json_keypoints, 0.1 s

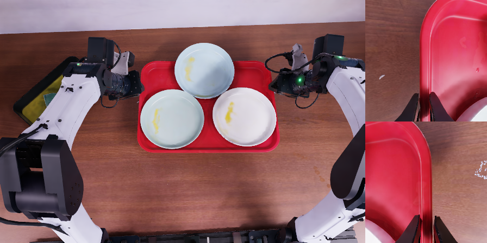R 436 -262 108, 36 36 -86, -4 -91 -40, 10. L 448 144 109, 33 -42 -85, -4 -90 43, 10. Camera 67 27 789, 37 -1 -93, -4 -100 0
{"right": {"points": [393.1, -305.9, 211.4, 436.8, -248.8, 114.2, 435.6, -275.9, 102.3]}, "left": {"points": [408.7, 194.0, 210.1, 447.5, 130.3, 115.0, 448.6, 156.9, 102.2]}}

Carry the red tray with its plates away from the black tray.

{"right": {"points": [410.7, -334.2, 193.3, 452.0, -279.3, 94.4, 451.2, -297.4, 86.0]}, "left": {"points": [429.0, 162.6, 191.6, 466.3, 104.6, 92.9, 466.8, 122.8, 84.5]}}
